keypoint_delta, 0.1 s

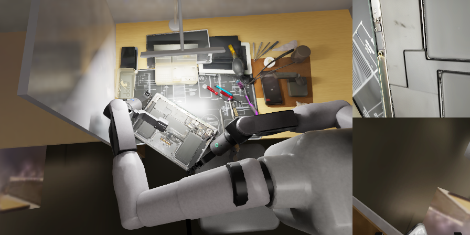R 73 874 55, -53 75 -39, -61 -66 -44, 70. L -117 888 365, 29 78 56, -49 62 -62, 0. Camera 899, 0 96 29, 100 0 0

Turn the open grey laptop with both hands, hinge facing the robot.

R496499502493498499496494501 L508501507511498495512498494
